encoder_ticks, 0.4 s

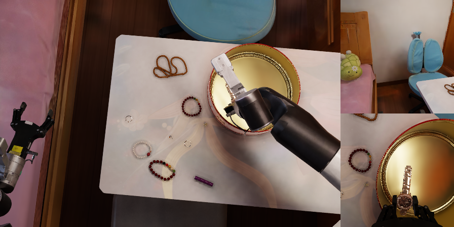R joints 90 43 -100 -97 129 59 -50, 460 -153 117, 25 2 -97, 55 -82 13, 29. L joints 37 21 -37 -123 -31 23 -29, 374 391 181, 94 -17 -28, -17 -99 3, 69. Camera 216 14 1303, 16 2 -99, 10 -100 0
3068,2542,911,940,3520,2723,1480,29,2470,2288,1631,653,1699,2306,1716,69

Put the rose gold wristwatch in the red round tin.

3036,2490,871,1059,3365,2716,1646,0,2470,2288,1631,653,1699,2306,1716,69
